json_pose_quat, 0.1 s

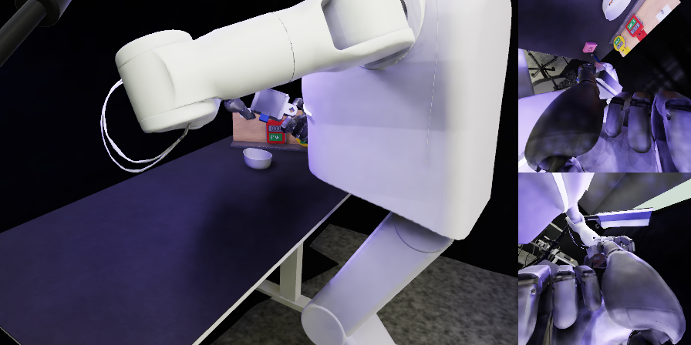R 277 -33 246, -28 75 60, 4 -62 79, 27, tips -44 -80 197, -42 -114 197, -21 -78 100, -1 -80 94, 19 -82 88. L 366 14 271, 20 -77 -61, 6 -61 79, 79, tips -43 59 202, -42 152 201, -12 79 104, 7 80 96, 27 83 87. Camera -261 777 498, 57 -72 -40, -78 -62 0
{"right": {"position": [0.277, -0.033, 0.246], "rotation": [0.081, 0.116, -0.430, -0.891], "gripper": 0.027, "thumb": [-0.044, -0.080, 0.197], "index": [-0.042, -0.114, 0.197], "middle": [-0.021, -0.078, 0.100], "ring": [-0.001, -0.080, 0.094], "little": [0.019, -0.082, 0.088]}, "left": {"position": [0.366, 0.014, 0.271], "rotation": [0.436, 0.894, 0.071, 0.077], "gripper": 0.079, "thumb": [-0.043, 0.059, 0.202], "index": [-0.042, 0.152, 0.201], "middle": [-0.012, 0.079, 0.104], "ring": [0.007, 0.080, 0.096], "little": [0.027, 0.083, 0.087]}}

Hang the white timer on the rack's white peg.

{"right": {"rotation": [0.081, 0.116, -0.430, -0.892], "gripper": 0.016, "middle": [-0.021, -0.078, 0.099], "little": [0.019, -0.083, 0.088]}, "left": {"position": [0.368, 0.015, 0.269], "rotation": [0.436, 0.894, 0.070, 0.077], "gripper": 0.095, "thumb": [-0.046, 0.053, 0.201], "index": [-0.046, 0.161, 0.200], "little": [0.027, 0.082, 0.087]}}
